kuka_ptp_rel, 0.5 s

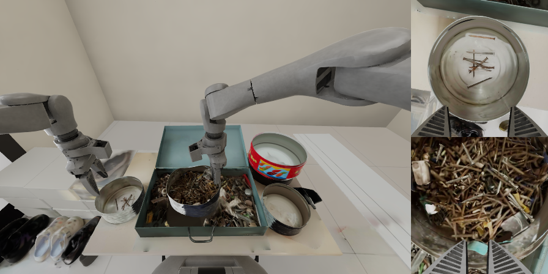R joints 53 -15 -116 -97 45 -57 50, 463 -22 140, 0 -6 -100, 97 24 -1, 26. L joints -67 88 131 -112 -4 33 -74, 419 445 162, 0 0 -100, -99 -17 0, 77. Base. Camera 45 24 682, 80 0 -60, 0 -100 0

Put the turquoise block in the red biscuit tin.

R: PTP_REL {A1 5.10, A2 -0.67, A3 1.07, A4 -1.67, A5 1.38, A6 -0.64, A7 2.91}
R: GRIP(22.3)
L: GRIP(77.8)
